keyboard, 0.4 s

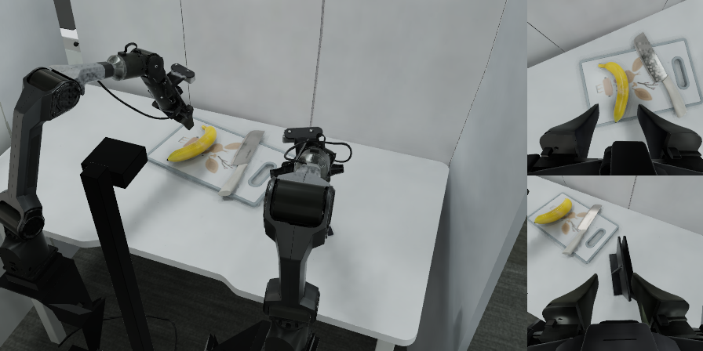R 85 861 944, -4 78 62, 100 -2 9, 53. L -220 894 1206, 25 93 25, 71 -1 -70, 64. Camera 1029, 0 67 74, 100 0 0

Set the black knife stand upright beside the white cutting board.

R> d19 f5 s10 k3 q3
